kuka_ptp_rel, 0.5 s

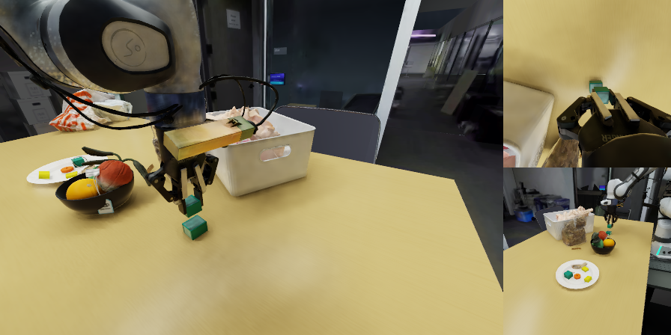R joints 14 -12 -26 -151 -5 139 -80, 400 -80 85, -2 2 -100, -95 31 3, 33. Camera 153 -347 341, 79 40 -46, 44 -90 -2

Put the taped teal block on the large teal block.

PTP_REL {A1 -0.17, A2 2.12, A3 0.40, A4 -0.61, A5 1.34, A6 2.75, A7 -0.94}
GRIP(0.4)
